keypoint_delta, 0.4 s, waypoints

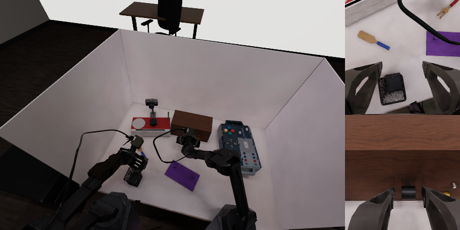R 146 902 550, 20 51 84, 97 -1 -23, 37. L -145 770 323, 27 87 41, 88 -5 -47, 69. Camera 987, 2 78 63, 100 -3 0

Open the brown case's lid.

R500500501535500491463500508 L500500500
